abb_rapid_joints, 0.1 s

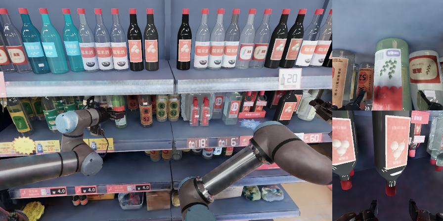R joints -7 -44 62 -161 37 -30, 275 -946 178, 84 38 37, -41 91 0, 54. L joints 36 -101 125 -185 -72 -5, 501 -13 101, 79 -54 -29, 57 82 0, 81. Camera -360 -105 538, 87 -17 -46, -19 -98 0
T_ROB_R: MoveAbsJ [-6.5,-44.4,62.3,-161.0,37.0,-30.4], vmax, fine, tool0;
T_ROB_R: g_MoveTo 54.3;
T_ROB_L: MoveAbsJ [36.2,-100.8,124.6,-185.0,-71.7,-5.3], vmax, fine, tool0;
T_ROB_L: g_MoveTo 81.5;

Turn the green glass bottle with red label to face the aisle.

T_ROB_R: g_MoveTo 53.7;
T_ROB_L: MoveAbsJ [24.6,-114.4,133.4,-180.6,-56.1,-9.7], vmax, fine, tool0;
T_ROB_L: g_MoveTo 82.0;
